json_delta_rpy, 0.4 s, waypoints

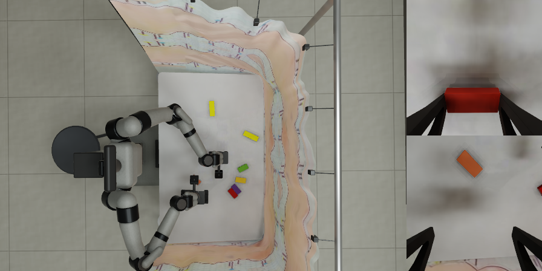R 315 -176 182, 3 0 -100, 100 -1 3, 89. L 436 10 21, -2 1 -100, -100 0 2, 57. Camera 373 119 1991, -1 1 -100, 100 0 -1

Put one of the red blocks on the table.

{"right": {"position": {"x": -2.0, "y": 1.0, "z": -2.0}}, "left": {"position": {"x": 5.0, "y": -6.1, "z": -4.9}, "rotation": {"roll": -0.5, "pitch": -1.0, "yaw": 0.0}, "grip": 0.19}}
